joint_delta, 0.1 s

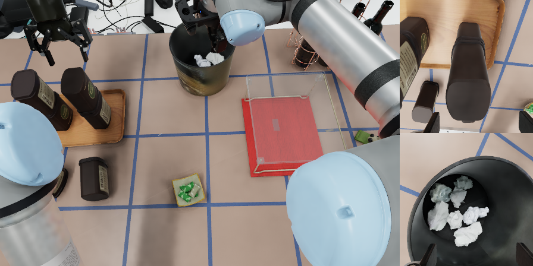R joints 105 -51 59 -117 -88 -100, 771 -8 222, 27 13 -96, 86 41 30, 88. L joints -80 -132 -38 -127 92 2, 652 366 268, -48 -5 -88, 12 -99 -1, 87. Camera 183 1 804, 42 3 -91, -1 -100 -4

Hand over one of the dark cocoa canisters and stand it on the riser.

L507480523485501520501
